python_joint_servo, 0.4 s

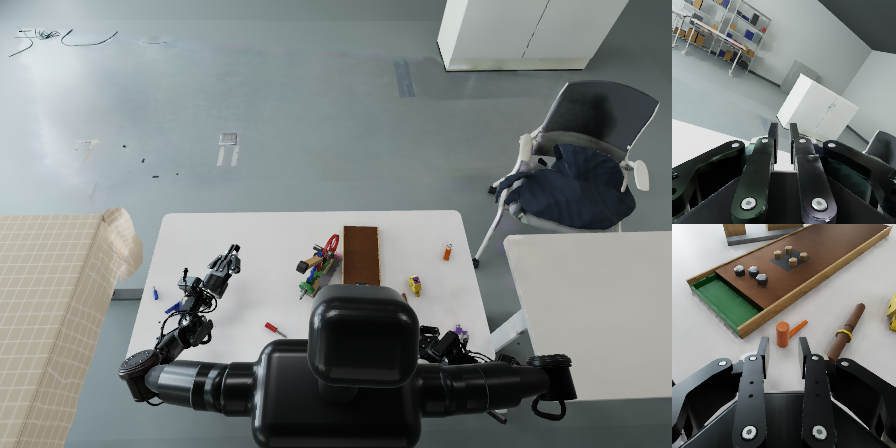R joints 16 -57 -3 92 -133 -39 -9, 240 -231 44, 62 61 -50, 70 -71 0, 30. L joints -14 43 -38 -70 77 31 -30, 469 334 171, 95 -31 0, -27 -83 50, 13. Camera -134 13 1267, 54 -1 -84, 1 -100 2
right.servo_j([0.281, -1.002, -0.055, 1.610, -2.324, -0.674, -0.160])
right.gripper.move(0.030)
left.servo_j([-0.236, 0.758, -0.670, -1.225, 1.346, 0.535, -0.515])
left.gripper.move(0.013)

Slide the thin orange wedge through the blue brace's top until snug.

right.servo_j([0.294, -0.957, -0.046, 1.584, -2.314, -0.646, -0.159])
right.gripper.move(0.031)
